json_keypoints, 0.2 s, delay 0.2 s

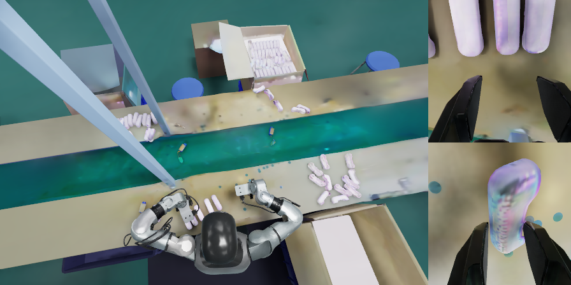R 242 -155 91, 6 15 -99, 99 10 7, 29. L 173 176 71, -10 -3 -99, -42 91 1, 50. Camera 76 15 1117, 40 0 -92, -4 -100 -2
{"right": {"points": [235.7, -173.2, 209.9, 218.3, -157.3, 89.7, 266.6, -152.3, 93.2]}, "left": {"points": [185.5, 180.1, 190.3, 158.6, 208.0, 71.4, 187.9, 144.0, 70.6]}}

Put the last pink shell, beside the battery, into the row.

{"right": {"points": [246.2, -135.7, 211.1, 217.1, -115.5, 94.9, 254.8, -118.4, 91.1]}, "left": {"points": [182.5, 241.4, 187.8, 154.4, 272.1, 69.8, 181.7, 206.6, 67.6]}}
